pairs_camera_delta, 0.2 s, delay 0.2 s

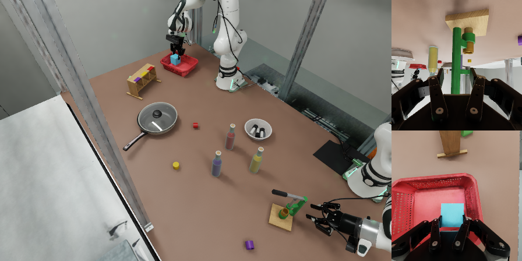R -159 -596 1870, -20 79 58, -77 -49 41, 54. L 484 340 965, -70 -12 71, -60 62 -50, 51. Camera 1100, 0 -65 -76

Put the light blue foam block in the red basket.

R: position x=-2 y=+1 z=+2 rotation rx=-0.1 ry=+0.0 rz=+0.0 grip=-40 | L: position x=+0 y=+0 z=+0 rotation rx=+0.0 ry=+0.0 rz=+0.1 grip=-1
